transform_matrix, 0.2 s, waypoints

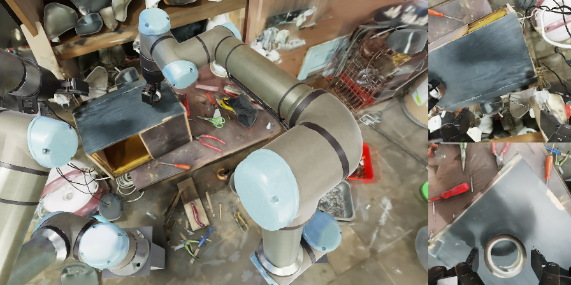R 477 179 263, 8 24 -97, -95 31 0, 68. L 367 366 419, 49 0 -87, -1 100 -1, 88. Camera -103 -9 954, 48 -2 -88, -6 -100 -2
right matrix: -0.299 -0.951 0.077 0.477 -0.921 0.309 0.237 0.179 -0.249 0.000 -0.968 0.263; gripper: 0.068
left matrix: -0.873 -0.011 0.488 0.367 -0.013 1.000 0.000 0.366 -0.488 -0.006 -0.873 0.419; gripper: 0.088

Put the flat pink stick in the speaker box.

right matrix: -0.309 -0.947 0.085 0.476 -0.915 0.320 0.245 0.179 -0.259 -0.002 -0.966 0.299
